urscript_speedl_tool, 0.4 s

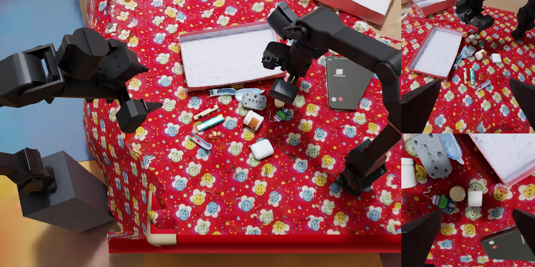R 223 839 465, 2 100 4, 47 -5 88, 86. L -116 649 348, 70 66 28, 38 -2 -93, 86. Camera 934, -2 94 35, 100 2 0

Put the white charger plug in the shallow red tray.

speedl(in_tool([-0.001, 0.006, 0.038, -0.02, 0.02, 0.00]), a=5) # right
rq_move(132) # right
speedl(in_tool([0.000, 0.000, 0.000, 0.00, 0.00, 0.00]), a=5) # left
rq_move(0) # left
